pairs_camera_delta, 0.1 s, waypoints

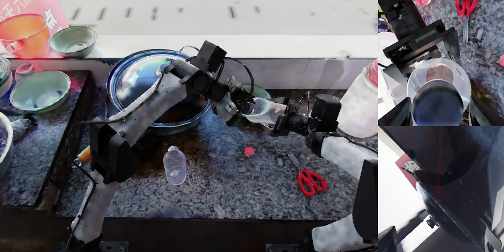R 246 -47 783, -69 -36 64, -28 93 22, 77. L 166 -56 708, 83 37 42, -55 67 50, 51. Camera 791, -1 -61 -80

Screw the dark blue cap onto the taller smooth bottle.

R: position x=+3 y=-2 z=+2 rotation rx=+0.0 ry=+0.9 rz=+0.5 grip=-11 | L: position x=-3 y=-2 z=-4 rotation rx=+0.1 ry=+0.5 rz=-0.3 grip=+1
